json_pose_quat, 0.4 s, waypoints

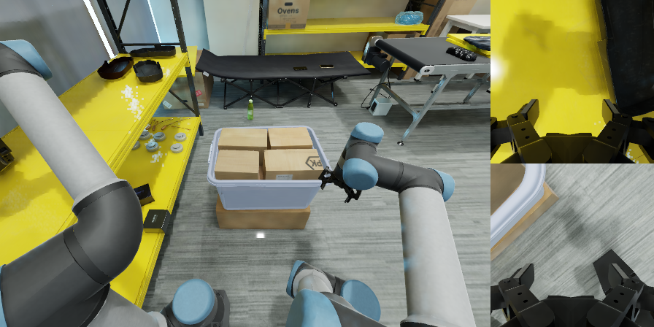R 331 -244 607, -1 2 -100, -65 -76 -1, 85. L 257 768 883, 4 25 -97, 29 92 25, 73. Camera -120 77 1240, 69 3 -72, 2 -100 -2
{"right": {"position": [0.331, -0.244, 0.607], "rotation": [0.008, -0.938, 0.346, 0.007], "gripper": 0.085}, "left": {"position": [0.257, 0.768, 0.883], "rotation": [0.001, -0.147, -0.981, -0.127], "gripper": 0.073}}

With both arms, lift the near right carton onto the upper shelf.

{"right": {"position": [0.334, -0.245, 0.609], "rotation": [0.005, -0.943, 0.331, 0.003], "gripper": 0.045}, "left": {"position": [0.325, 0.601, 0.881], "rotation": [0.001, -0.430, -0.889, -0.156], "gripper": 0.085}}
